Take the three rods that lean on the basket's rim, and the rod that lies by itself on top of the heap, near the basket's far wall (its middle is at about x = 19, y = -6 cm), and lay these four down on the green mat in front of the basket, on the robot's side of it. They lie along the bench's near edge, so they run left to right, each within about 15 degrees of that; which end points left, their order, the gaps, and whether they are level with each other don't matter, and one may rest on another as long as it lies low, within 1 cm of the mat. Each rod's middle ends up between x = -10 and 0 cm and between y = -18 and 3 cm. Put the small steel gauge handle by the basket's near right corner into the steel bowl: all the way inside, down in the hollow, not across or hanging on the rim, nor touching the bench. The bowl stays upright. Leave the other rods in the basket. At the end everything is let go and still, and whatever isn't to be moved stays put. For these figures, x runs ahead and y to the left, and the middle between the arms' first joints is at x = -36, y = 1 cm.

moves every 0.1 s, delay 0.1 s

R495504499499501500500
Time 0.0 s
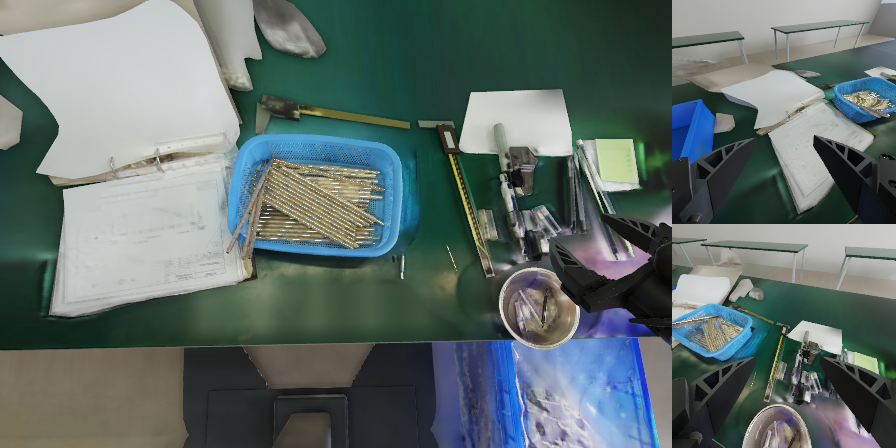C575 R577638283468555577592499540080e594574159 L374636278529557577592504462081e401628172

R490509498498502500500
R475520494495504499489
R464529492493506499489
R451537490492506499483
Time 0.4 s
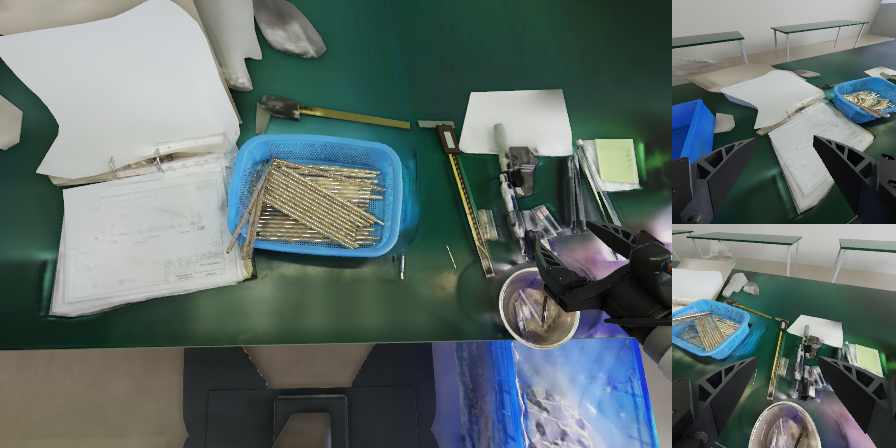C575 R572644281474559576594499534073e595574161 L374636278529557577592504462080e401628172

R447541489491507499488
R443543487490506500483
R443543487490506499489
R444545489490506498484
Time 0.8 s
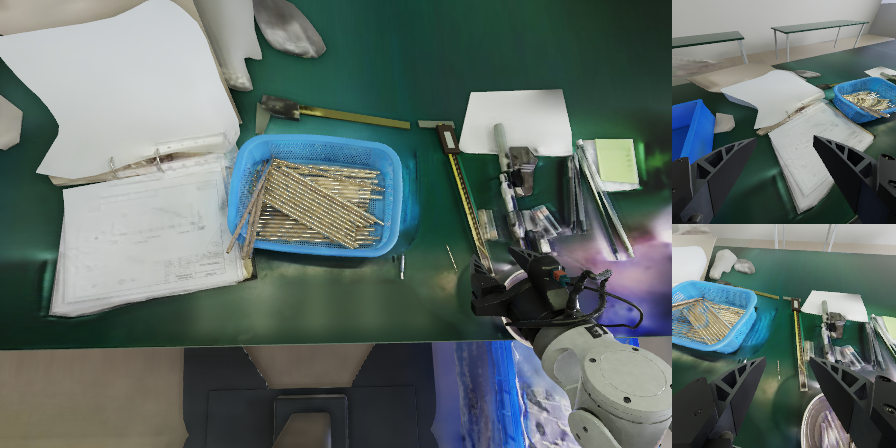C575 R553661278485568571598501520052e598573179 L374636278529557577592504462080e401628172

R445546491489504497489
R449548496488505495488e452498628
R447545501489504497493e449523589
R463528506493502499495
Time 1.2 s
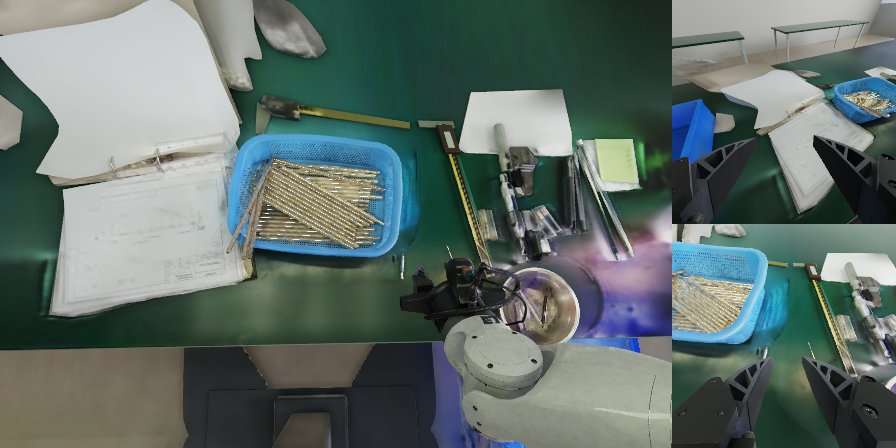C575 R535678276495579562600500508035e590566225 L374636278529557577592504462080e401628172

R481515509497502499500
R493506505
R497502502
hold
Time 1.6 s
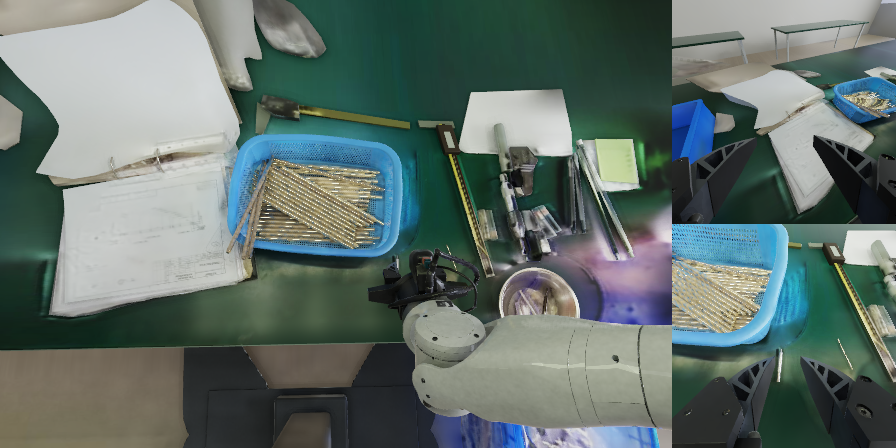C575 R527683278497581558600499506032e581571236 L374636278529557577592504462080e401628172

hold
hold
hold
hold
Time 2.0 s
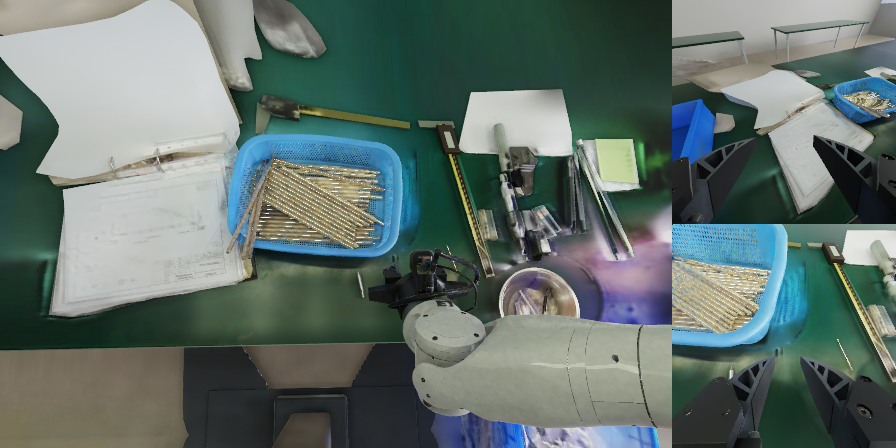C575 R527684278497581558600499506032e581571236 L374636278529557577592504462080e401628172

hold
R495500497499499500500
R490499495498498500500
R478499489495495500500
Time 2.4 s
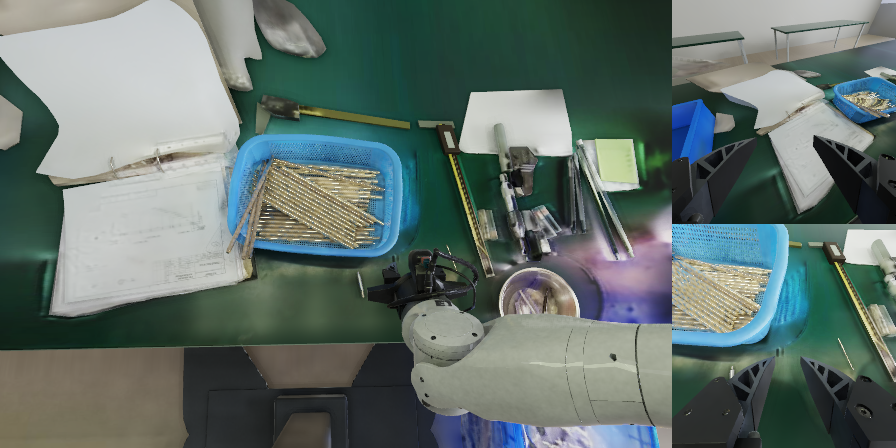C575 R526684278497582557600499506032e580571237 L374636278529557577592504462080e401628172

R468499484492493500500
R462497484492492500500
R462497484493492500500
R472497488495494500500
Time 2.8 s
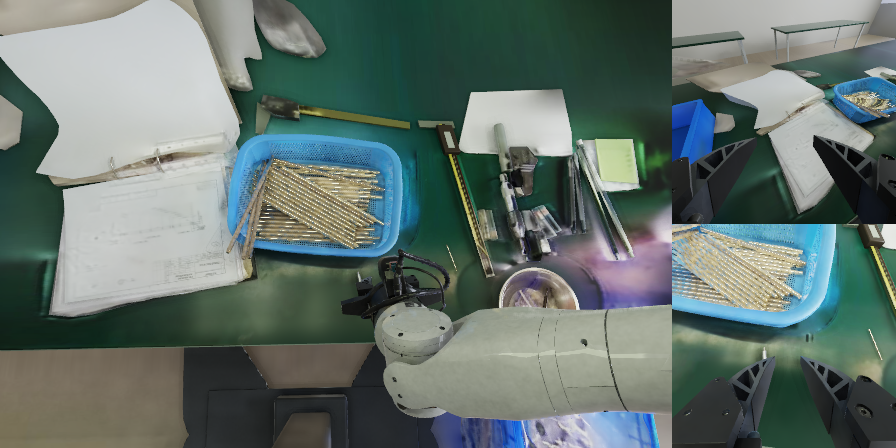C575 R514684272493588548599500515032e576571242 L374636278529557577592504462080e401628172

R483499492497497500500
R493500496
R497500498
hold
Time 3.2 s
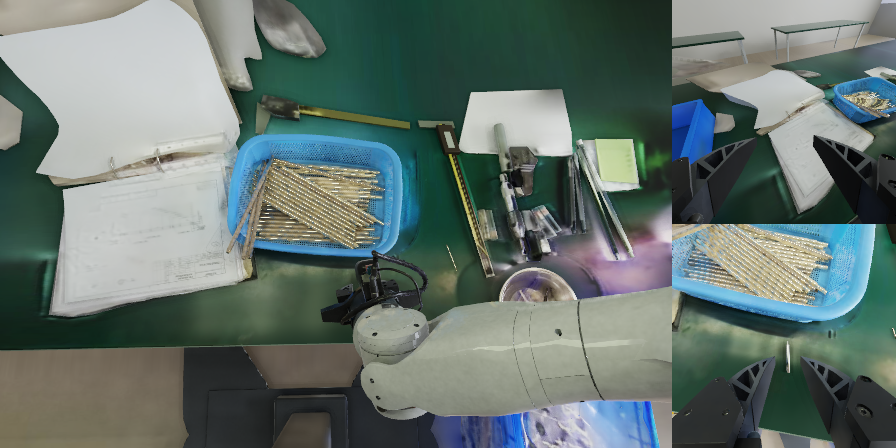C575 R508683269491589544598500519032e572572245 L374636278529557577592504462080e401628172

hold
R500502500
R499504501499499500500
R499505502
R500505503500500499494
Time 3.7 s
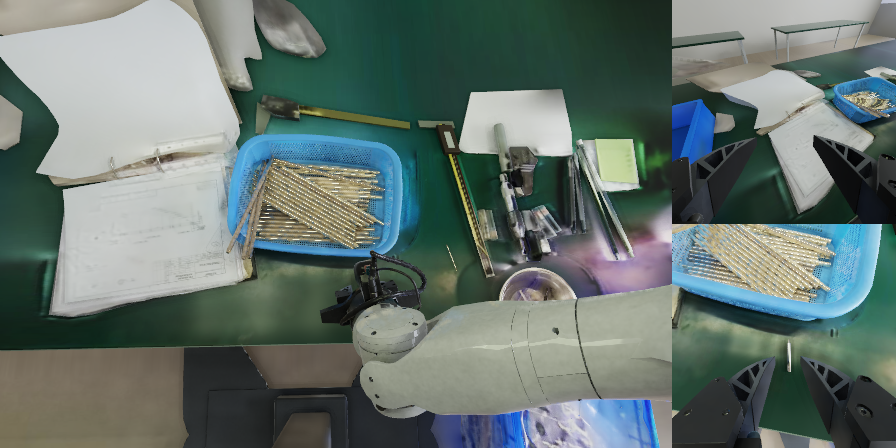C575 R508684269491590543598500520032e572572245 L374636278529557577592504462080e401628172

R500505502500500499494
R500505503
R500506503
R500506503
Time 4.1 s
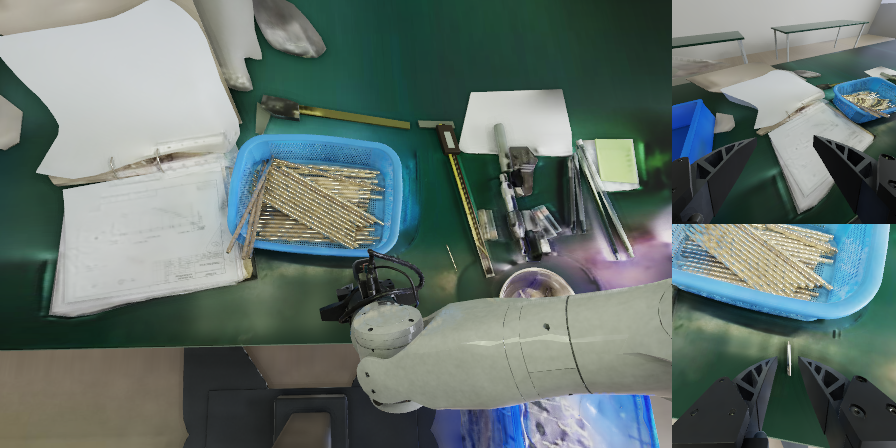C575 R508686270492590543598499520027e570573246 L374636278529557577592504462080e401628172

R499506503500499500500
R499505503501499500495
R500505503501499500495
R500506502
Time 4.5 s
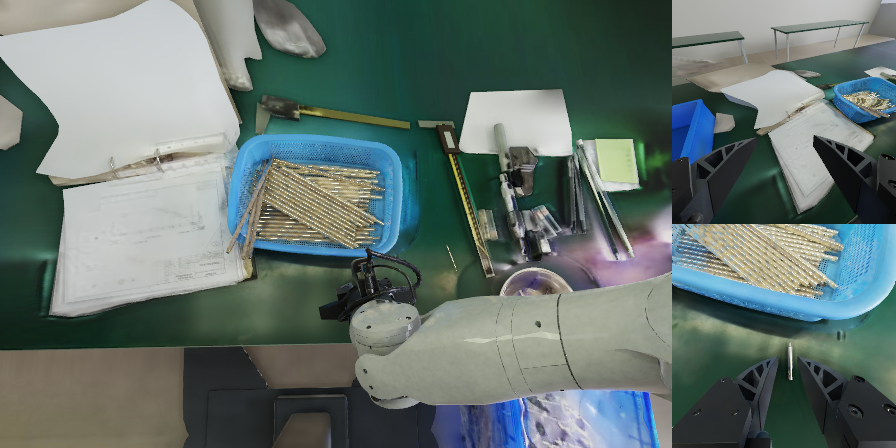C575 R507688271491590543598500521024e569574246 L374636278529557577592504462080e401628172

R501507501
R501507501
R501506501
R501505501
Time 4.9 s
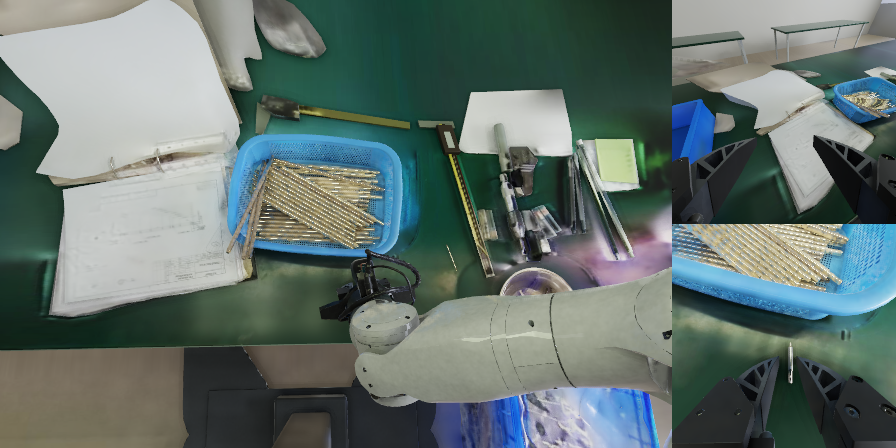C575 R507691271491590543598500521023e568576246 L374636278529557577592504462080e401628172

R500506500
R500500500
R500500500
R500500502
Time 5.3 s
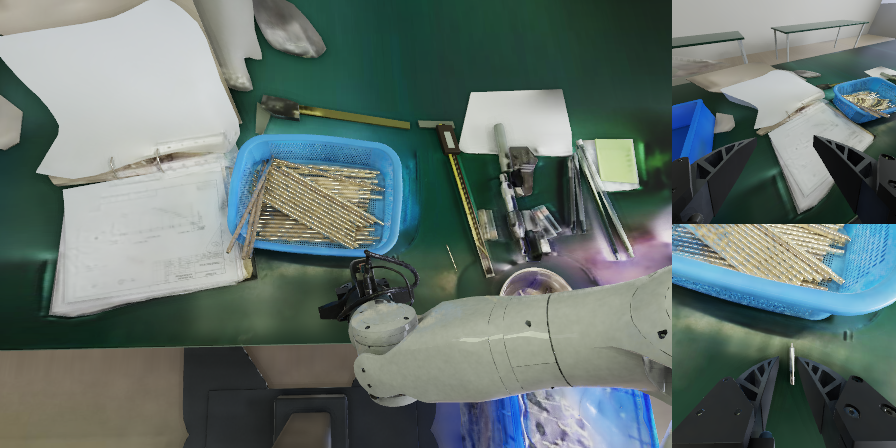C575 R507691271491590543598500521023e568576247 L374636278529557577592504462080e401628172

R500499502
R500500502501500500477
R500500501501500500477
R500500501501500500490
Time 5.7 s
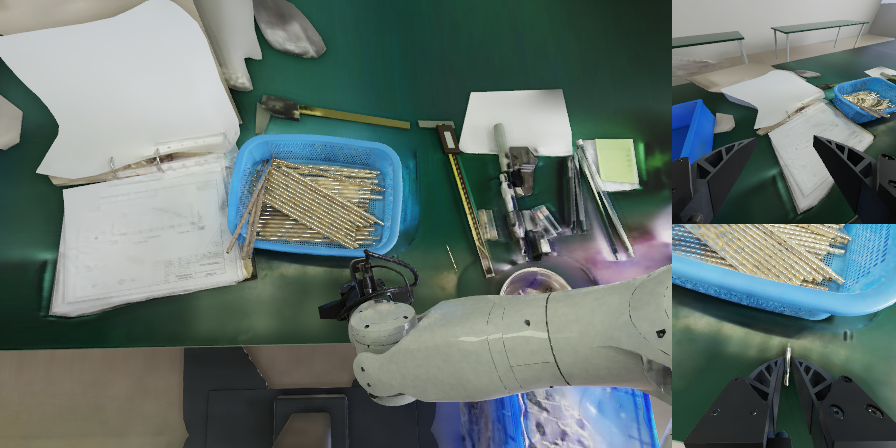C575 R507691271491590544598500521007e568576247 L374636278529557577592504462080e401628172

hold
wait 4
R504495499
R506489498
R514474495
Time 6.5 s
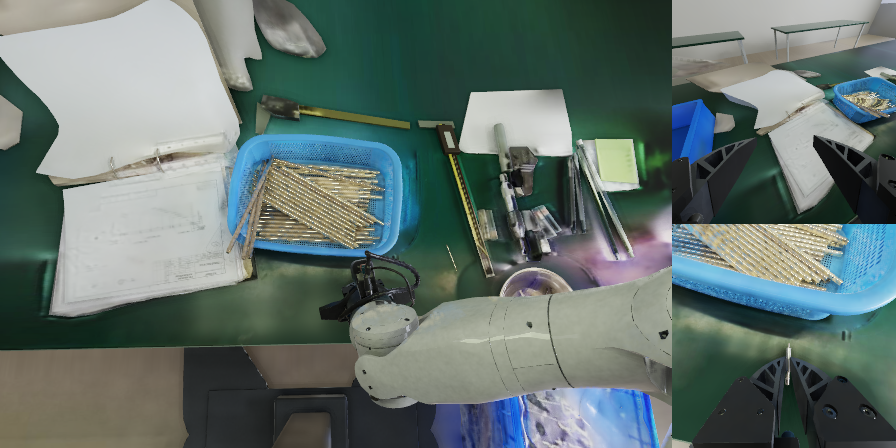C575 R508690271491589544598499521005e570575246 L374636278529557577592504462080e401628172

R521463493
R534462493
R543465493
R554478493
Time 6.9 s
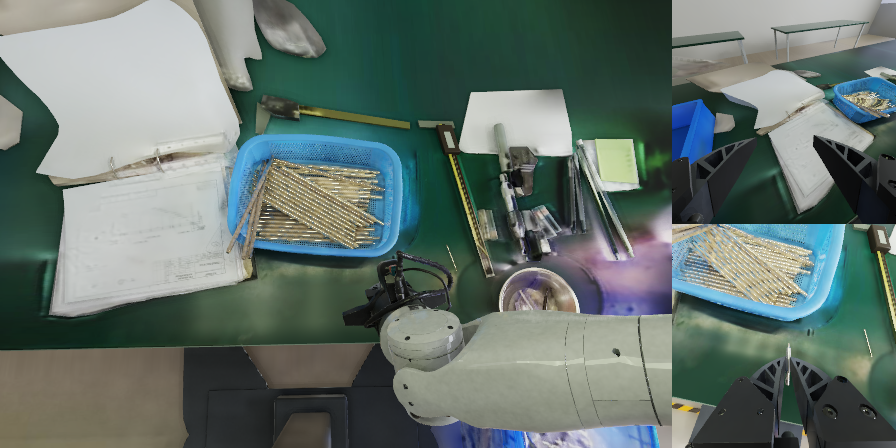C575 R518677268491589544597499522005e581566235 L374636278529557577592504462080e401628172

R560488495
R566496495e540506413
R566498497499503501496e530528395
R568500498499504502496
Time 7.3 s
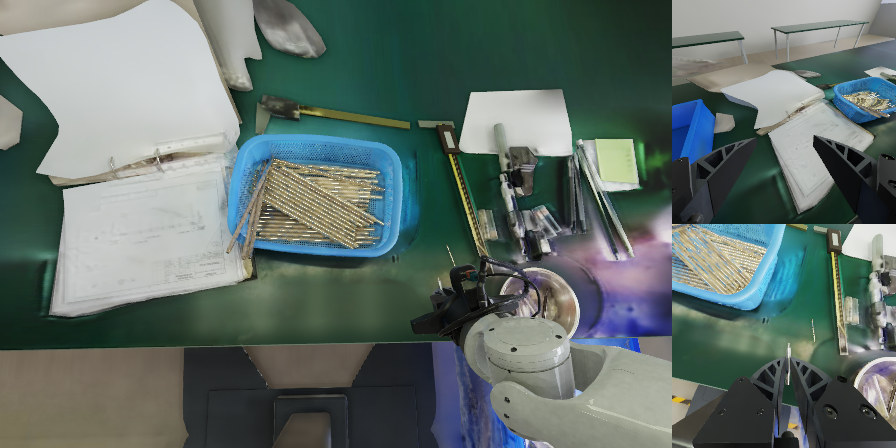C575 R542673265490590543597499525005e597563206 L374636278529557577592504462080e401628172

R570498501501505501496
R565502500501504501496e490531435
R561504500501503500496e491520458
R545514499501503501496
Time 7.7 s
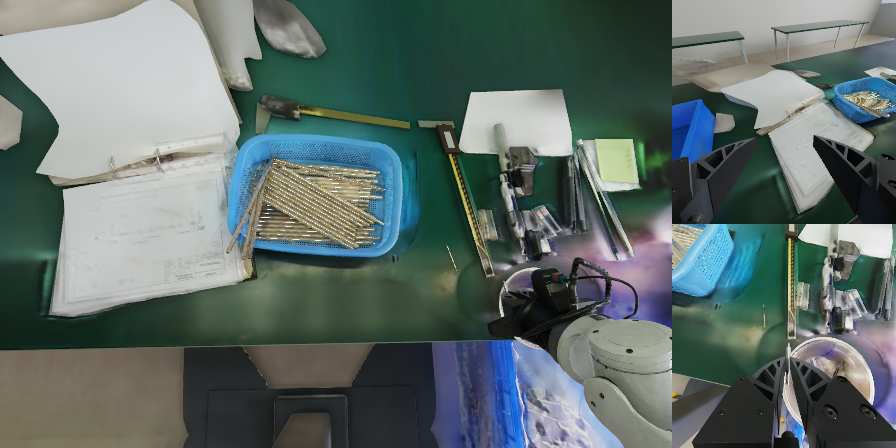C575 R569674264490590543597500523005e599575176 L374636278529557577592504462080e401628172

R531521499
R518530497
R511533498
R506524498
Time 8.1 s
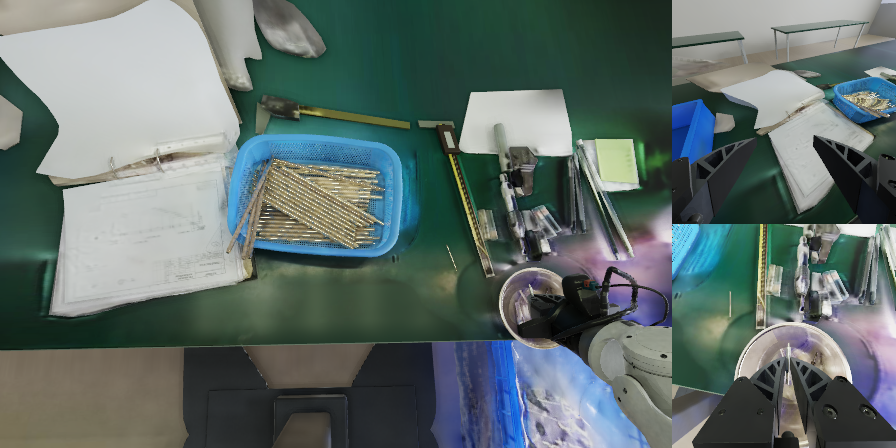C575 R580683264490589544598501521005e599575176 L374636278529557577592504462080e401628172

R504516498
R501507501
hold
hold
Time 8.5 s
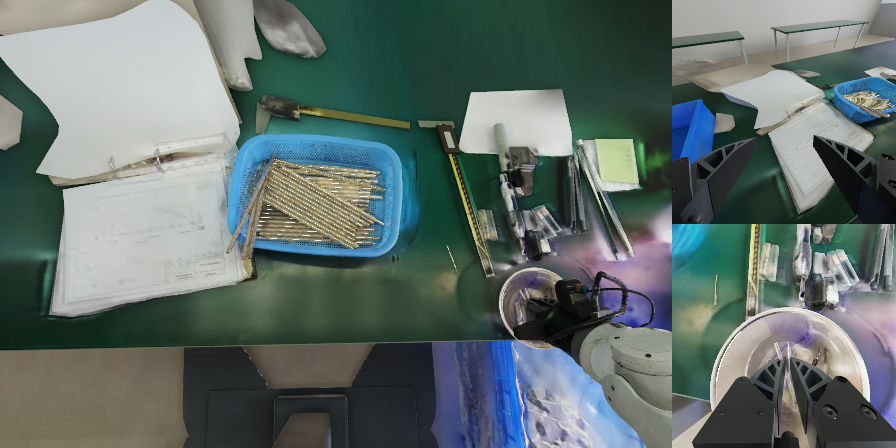C575 R581689263490590543598500522005e600573184 L374636278529557577592504462080e401628172

R500499502
R500499502
hold
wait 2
R500499500500500500514
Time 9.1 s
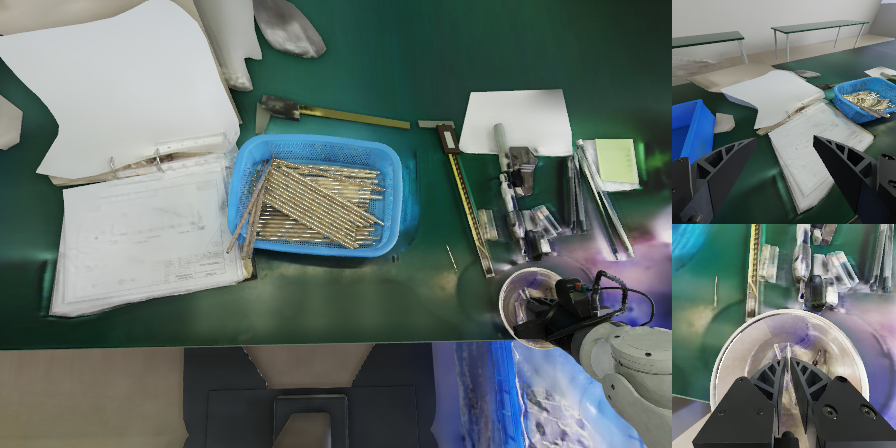C575 R581689264490590543598500521005e600573184 L374636278529557577592504462080e401628172

R500500500500500500512
R500500499500500500508
hold
hold
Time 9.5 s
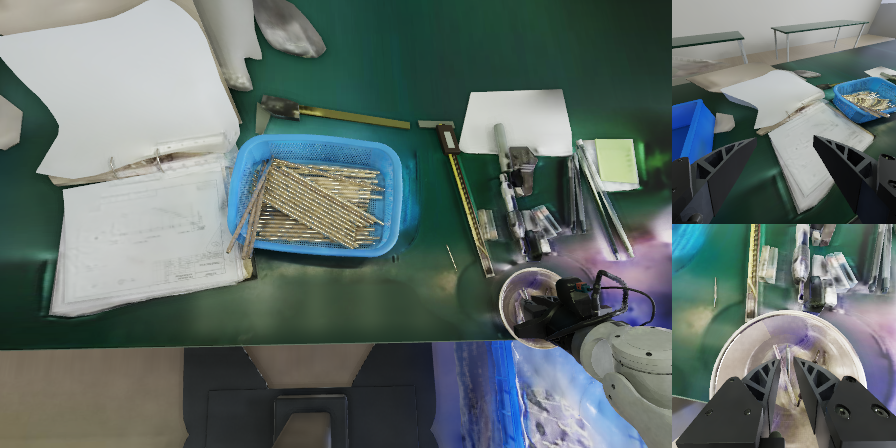C575 R581689264490590544598500521015e600573184 L374636278529557577592504462080e401628172

hold
R499493500
R499486500
R497469501500502500500
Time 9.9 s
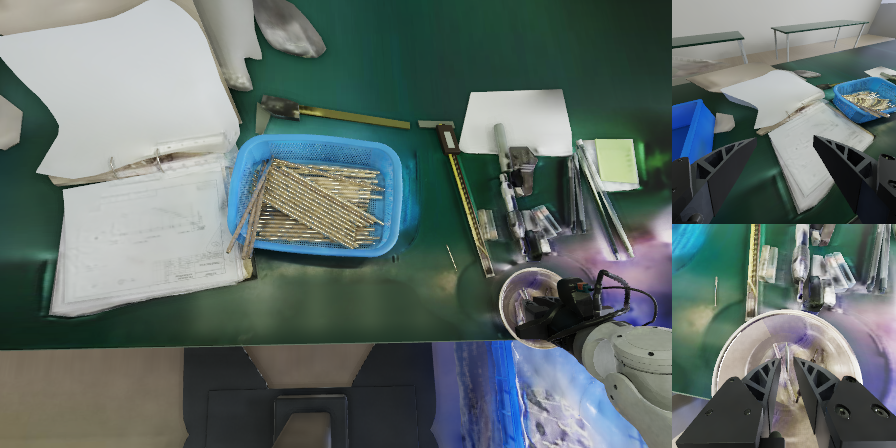C575 R581687264491590543598500522015e600574181 L374636278529557577592504462080e401628172

R495456501499504500500
R489454505500505501500
R484460506499505501500
R467470508498505501500
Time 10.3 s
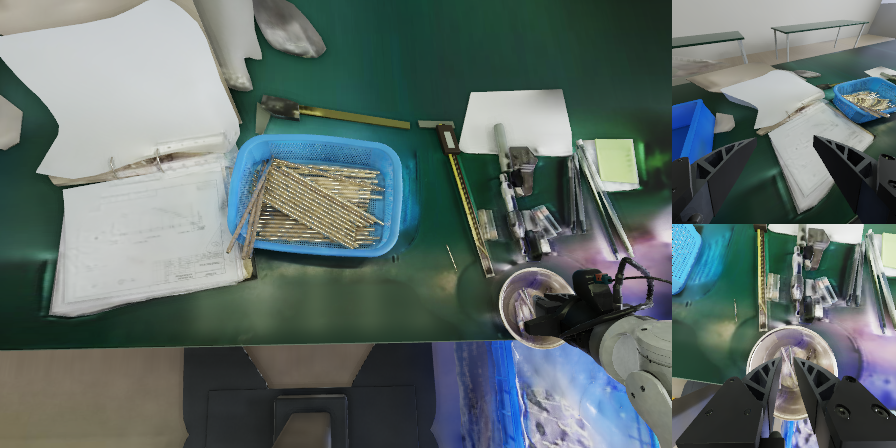C575 R578672263493591540599500516015e598576172 L374636278529557577592504462080e401628172

R452476514499505500500
R437486514498504500506e512478556
R431492514497504500506e510450589
R432496512495502499505
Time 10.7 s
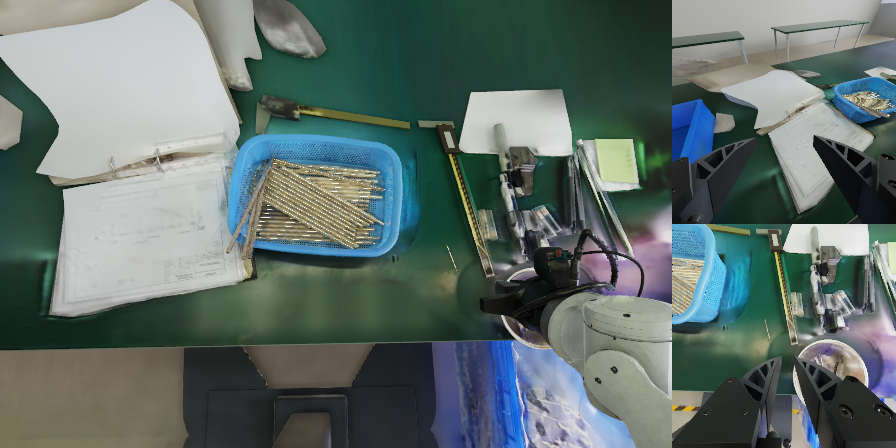C575 R559664269496592538600502504018e599573185 L374636278529557577592504462080e401628172

R431498511495502499500
R432497513496502498500e455460601
R430497513496502499500e447475586
R433496515497503498500
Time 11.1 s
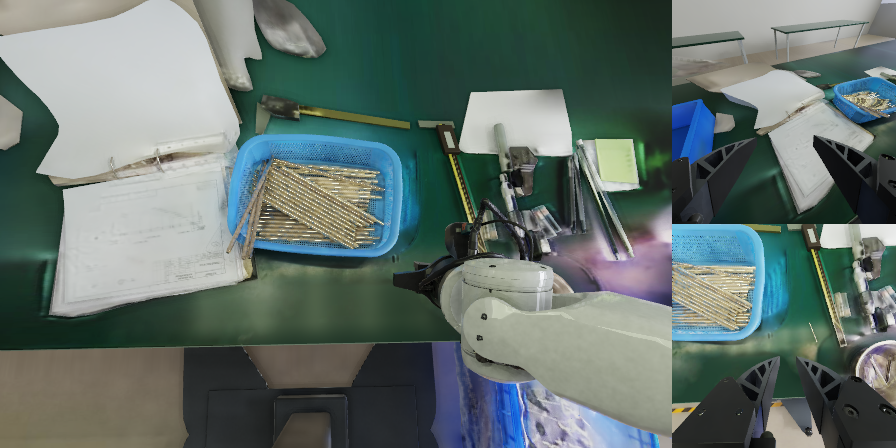C575 R530663273499595532600503496022e589555225 L374636278529557577592504462080e401628172

R431497515497504499500
R430497515497504500505
R430496516498504501505
R430496516498505501505
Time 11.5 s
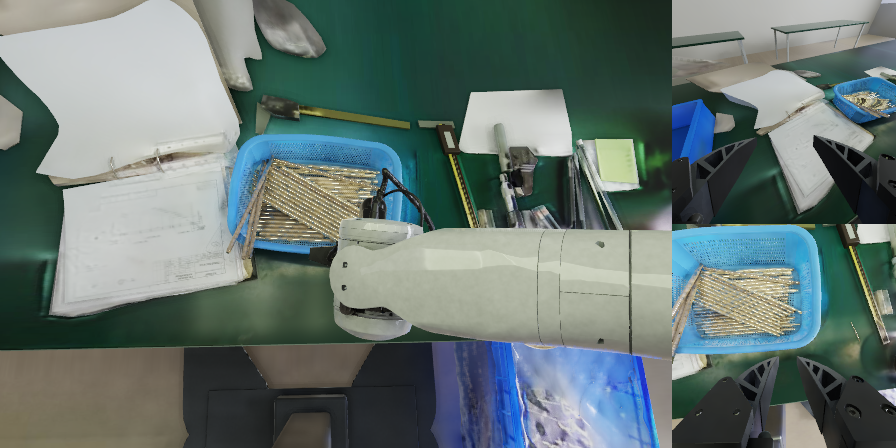C575 R504661279502596526599501488025e566555248 L374636278529557577592504462080e401628172

R430496515497505500500e447528524
R429498514497505500500e447534518
R428500512496506502500
R436502510497506501500
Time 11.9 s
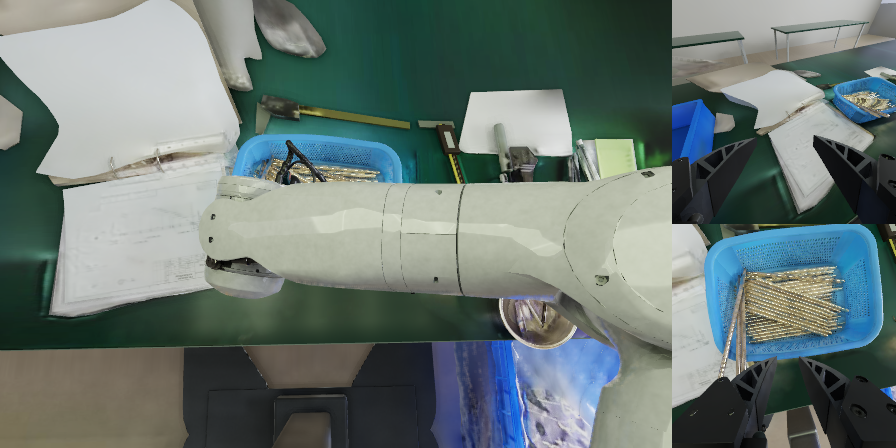C575 R476661285505598522598500480028e544565257 L374636278529557577592504462080e401628172

R443505508498505501500e449530501
R460506504498503501500e467530498
R474505500497502501500
R489502501
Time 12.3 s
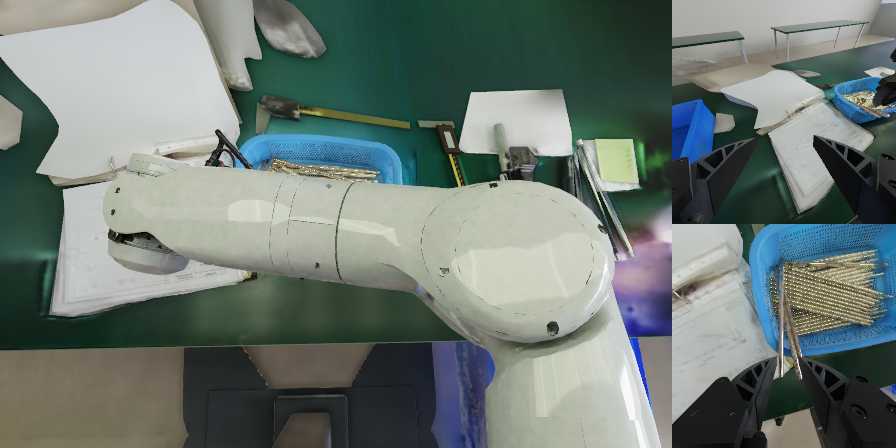C575 R457662287505598518597499474028e527574259 L374636278529557577592504462080e401628172

R496500500
R499500500
hold
hold
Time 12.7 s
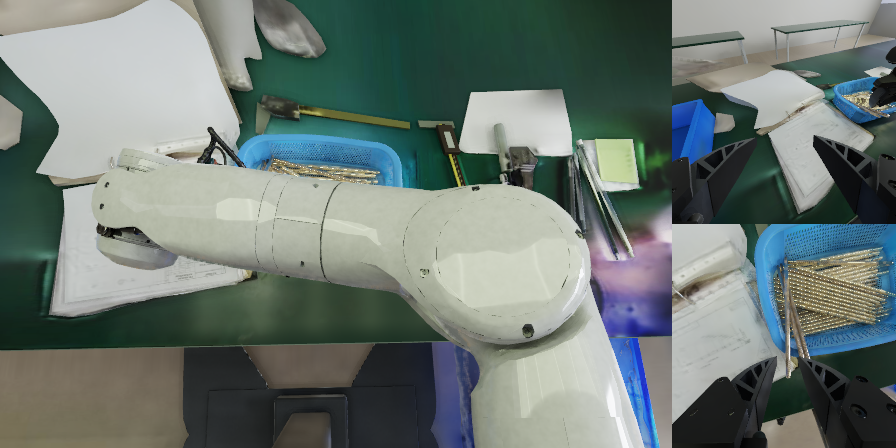C575 R455663288506598518596499474028e524575258 L374636278529557577592504462080e401628172

hold
R500505497500500500496
R499509496
R499513497500499501491
R499514497501499501493e502517497
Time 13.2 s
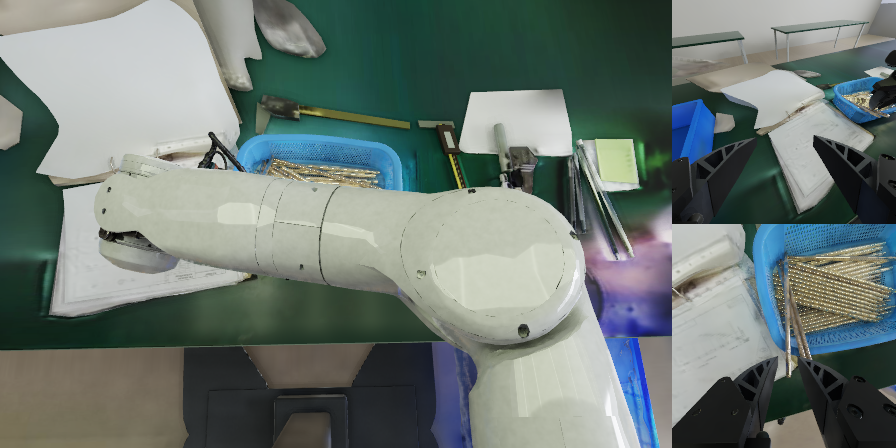C575 R454665287505598517597500474024e524576258 L374636278529557577592504462080e401628172

R502514500e502518496
R500513499
R501510503
R501509503
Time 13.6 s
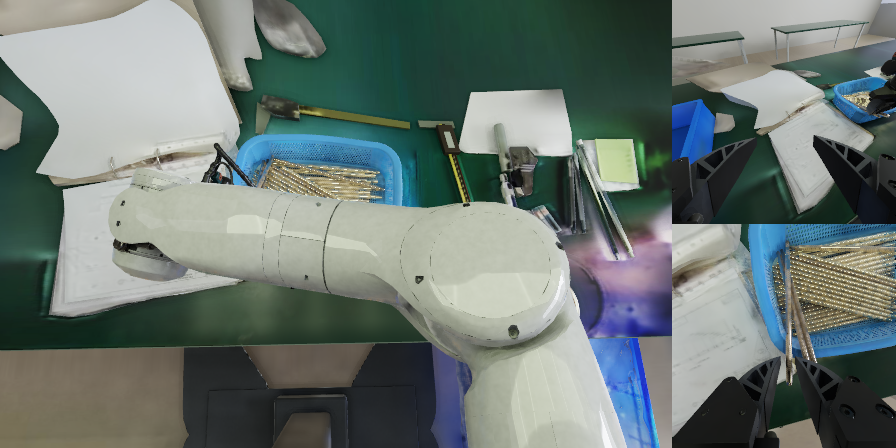C575 R454670287504598518597500474019e524581257 L374636278529557577592504462080e401628172

R500506501
R500502500
R500500501500500500481
R500500501500500500481
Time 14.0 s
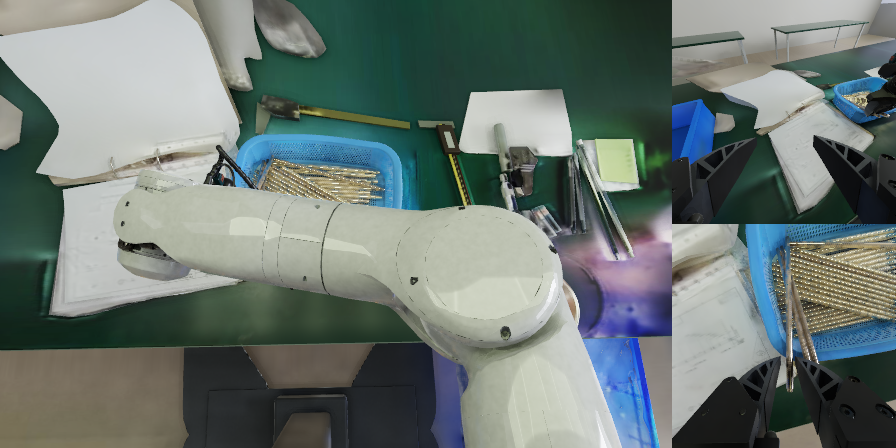C575 R455672287504598518597500474013e524582257 L374636278529557577592504462080e401628172

R500500501500500500493
R500500500500500500493
R500500500500500500493
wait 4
R500495499503499499493
R499490499506498498493
R501480496513496496493
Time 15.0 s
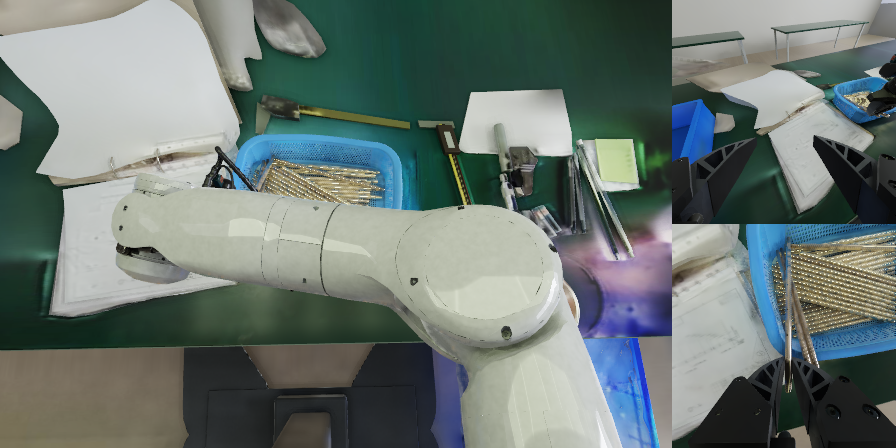C575 R455671287505598520597500475007e524581257 L374636278529557577592504462080e401628172

R504473494520495495493
R513478488514485498493
R523486485506476500493
R536494486504472501493e550470501
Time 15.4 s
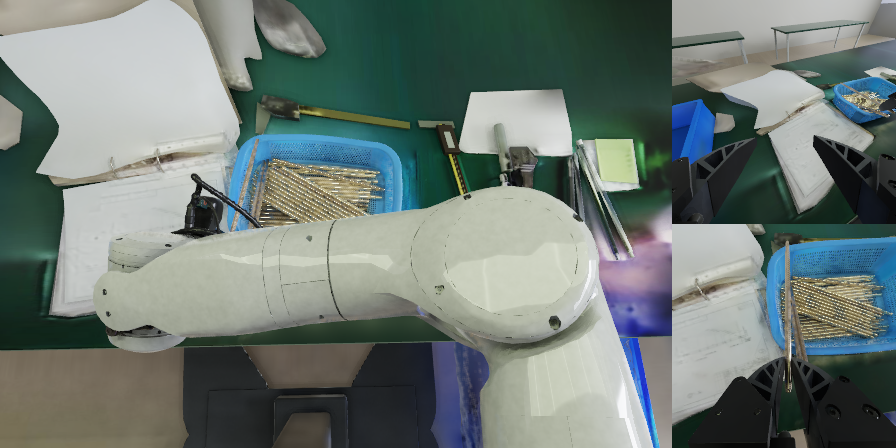C575 R457662283503592540600501490007e529574258 L374636278529557577592504462080e401628172

R541498483503470501493e555470495
R547500482502470500493
R545501481502470500493
R545500481502470500493
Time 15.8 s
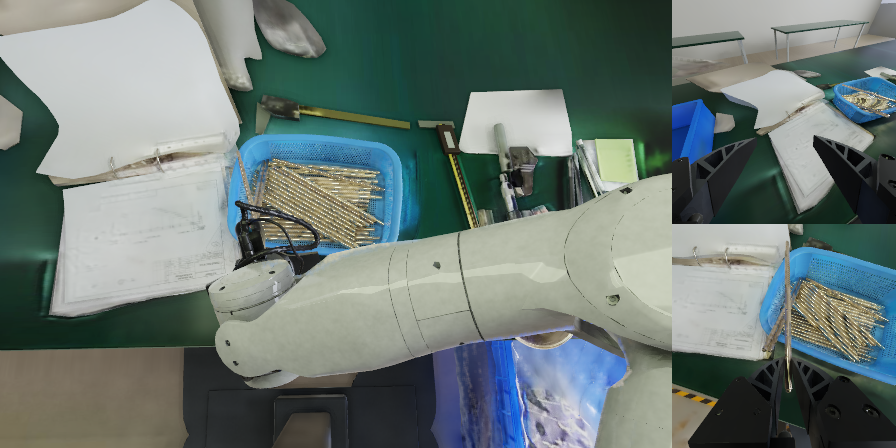C575 R472662277482589541593502536007e551564255 L374636278529557577592504462080e401628172

R545501480501470501493
R546501482502471501493
R546501482502471501493
R546501482501471501493
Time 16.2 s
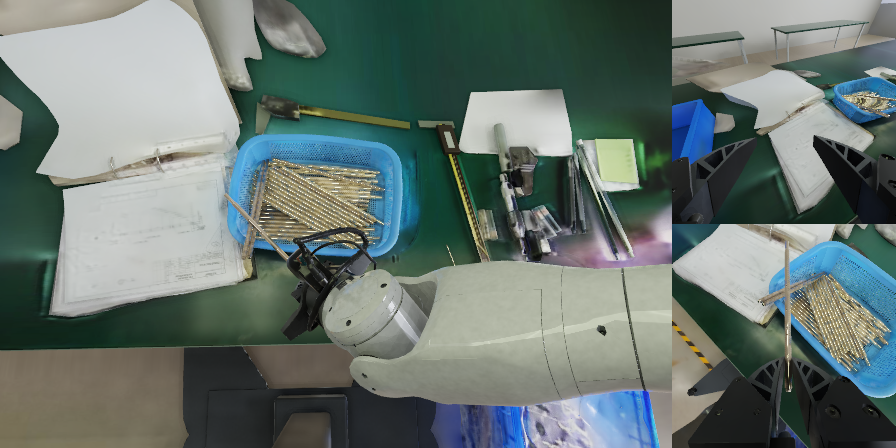C575 R489662268462587531566502575007e573555244 L374636278529557577592504462080e401628172

R546501483502472501493
R542506485502472501493
R537510488502472501493
R531518491502479499493e507503492
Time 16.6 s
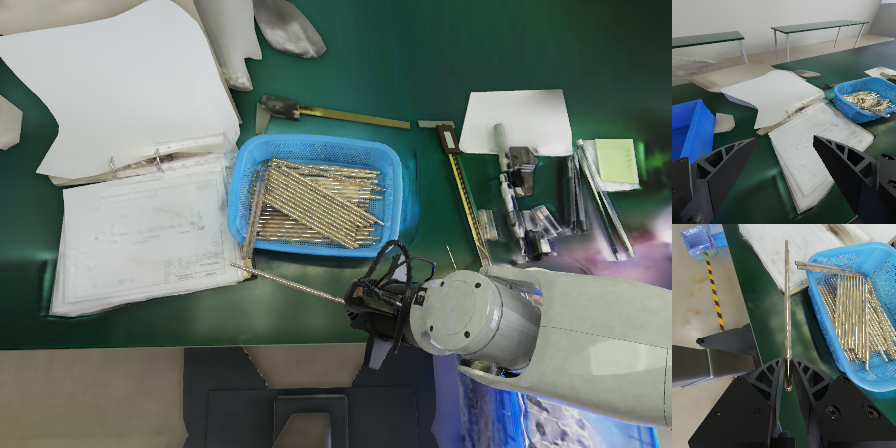C575 R504663260450586512526501597007e585550231 L374636278529557577592504462080e401628172

R525525493501486498493e502509500
R515538493500491499493
R510550496500494498493
R505547496499495498493
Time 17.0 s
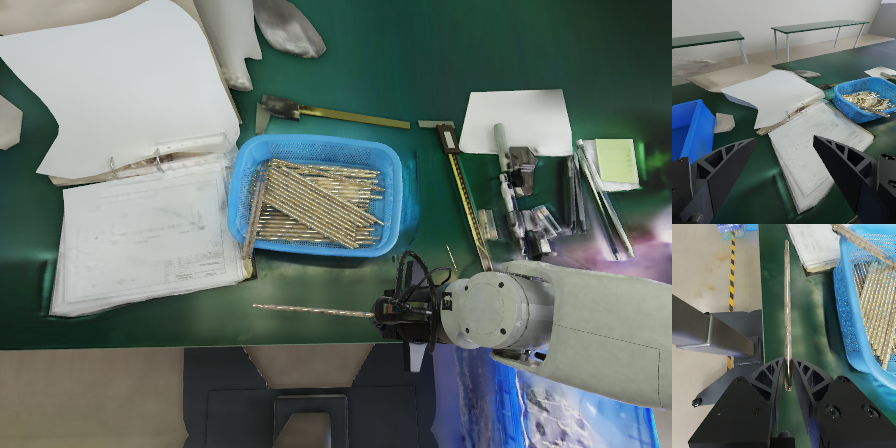C575 R513676257450586504506499600007e584554232 L374636278529557577592504462080e401628172

R502539498500496498493
R501525500
R500514499
R499506501
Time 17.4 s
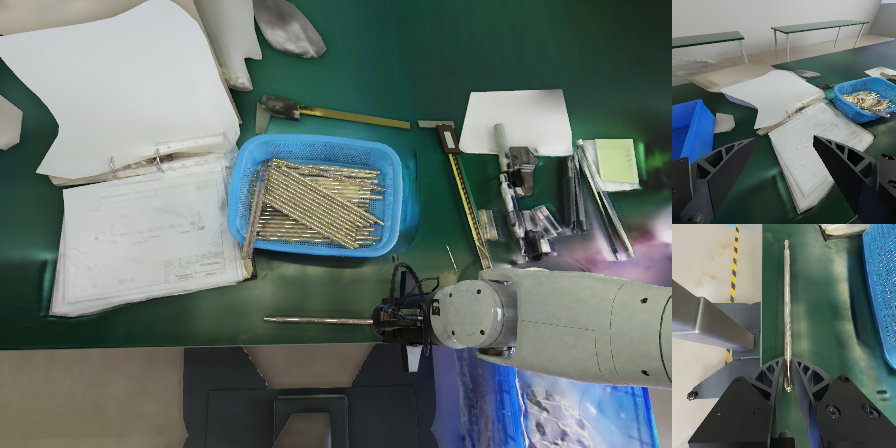C575 R514690256451587501502500600007e579562240 L374636278529557577592504462080e401628172

R499502501
hold
hold
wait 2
R500500500500499500514
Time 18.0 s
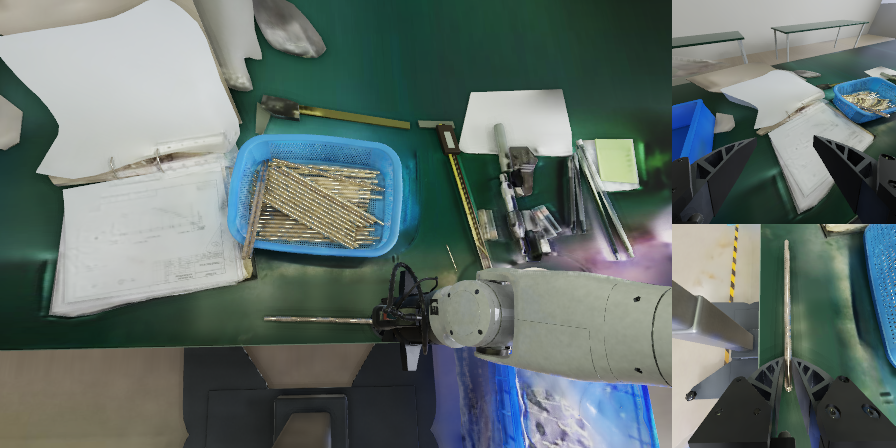C575 R514691257451587501501499600007e578563240 L374636278529557577592504462080e401628172

R500500500500499500510
R500500500500500500507
hold
hold
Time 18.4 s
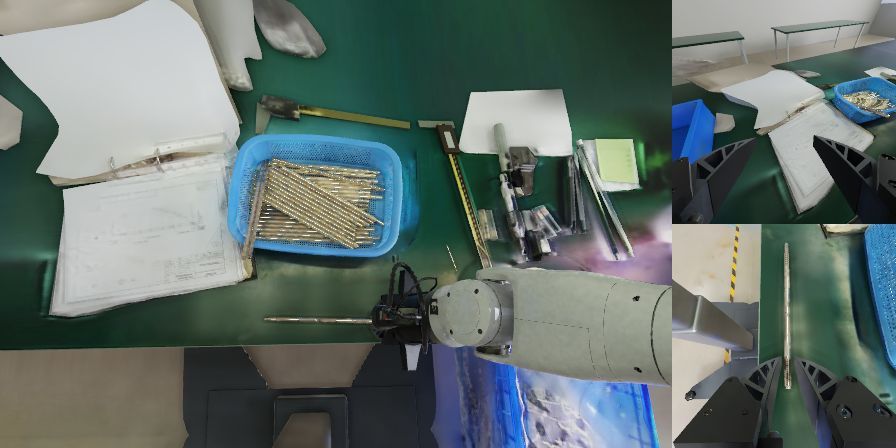C575 R514691257451587501501499600016e578563240 L374636278529557577592504462080e401628172

hold
R500493500
R499485500
R496468502498509498500
R493456504496519497500
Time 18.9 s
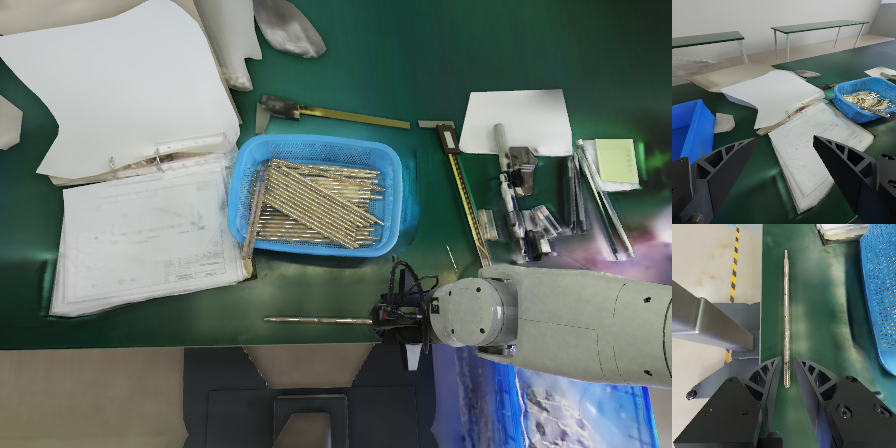C575 R514686257453588502504500600016e580560238 L374636278529557577592504462080e401628172

R486450508496526497500
R482450510496530496500
R471459518496530497506
R462469526496530497506
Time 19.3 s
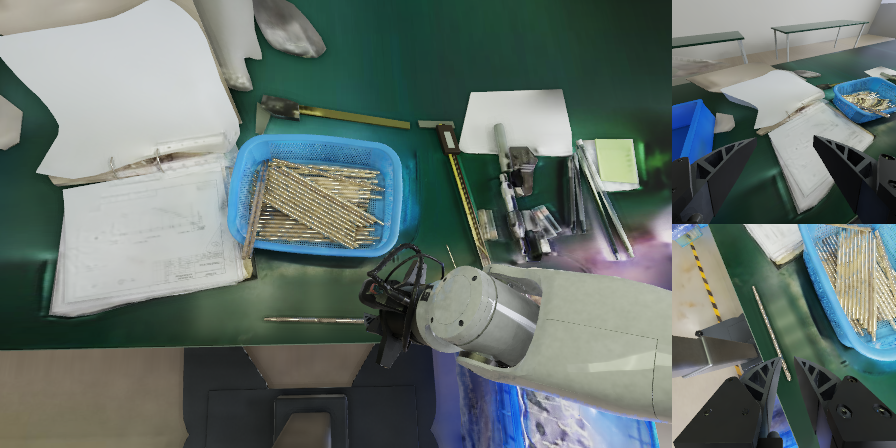C575 R510668261462592513544505590017e584553233 L374636278529557577592504462080e401628172

R454483533495529496506
R447491538495528496500
R445497542495529495500
R446498542495529495500e437516538
